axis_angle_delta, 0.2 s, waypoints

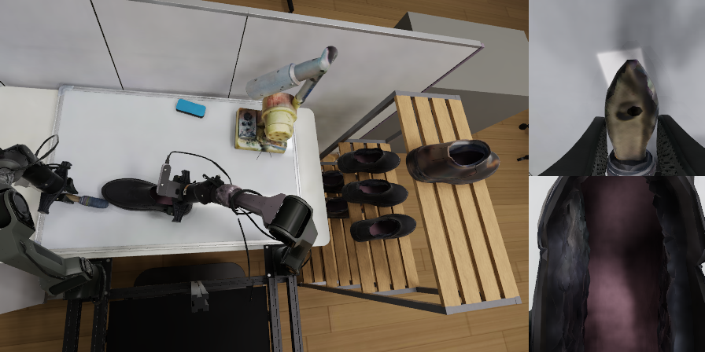R 218 68 94, 11 51 -86, 98 -19 2, 75. L 241 369 56, -22 -24 -94, 96 -23 -17, 25. Camera 2 7 1057, 27 -25 -93, -9 -97 24

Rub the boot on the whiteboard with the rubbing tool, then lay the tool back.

right position: -0.2 -0.2 -0.5; rotation: -0.71 0.69 -0.14 0.8; gripper: 3.5
left position: 0.2 -0.3 0.2; rotation: -0.36 0.68 0.64 1.0; gripper: 0.0
